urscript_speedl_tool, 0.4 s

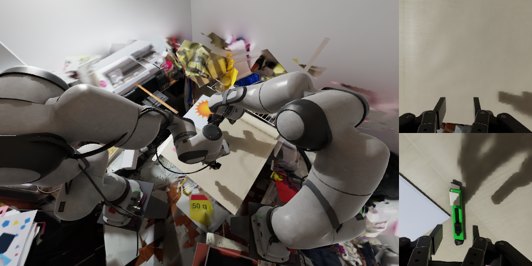R 57 812 520, -40 91 -14, 29 -3 -96, 44. L 37 760 257, 0 100 0, 85 1 -53, 40. Camera 864, -1 85 52, 100 1 0

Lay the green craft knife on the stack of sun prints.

speedl(in_tool([0.017, -0.001, 0.027, 0.02, -0.01, 0.00]), a=5) # right
rq_move(172) # right
speedl(in_tool([0.000, 0.000, 0.000, 0.00, 0.00, 0.00]), a=5) # left
rq_move(139) # left
